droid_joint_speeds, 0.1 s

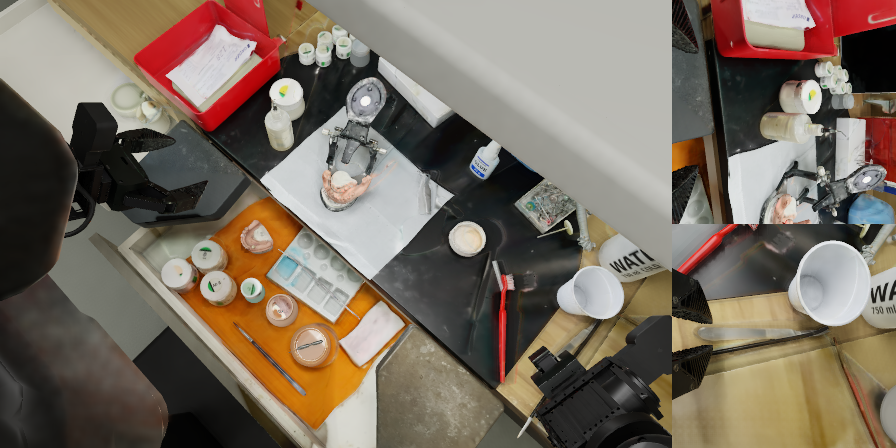R joints -63 -81 93 -110 -118 25 -40, 388 -397 43, 33 -6 -94, -16 -99 0, 22. L joints 60 8 5 -143 6 26 -5, 260 227 58, 79 -12 -60, -13 -99 2, 95. Camera 151 -185 761, 25 23 -94, 69 -73 0

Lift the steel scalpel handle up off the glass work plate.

[0.03, 0.03, -0.01, 0.02, 0.01, -0.01, 0.01, 0.77, 0.00, 0.00, 0.00, 0.00, 0.00, 0.00, 0.00, 0.00]
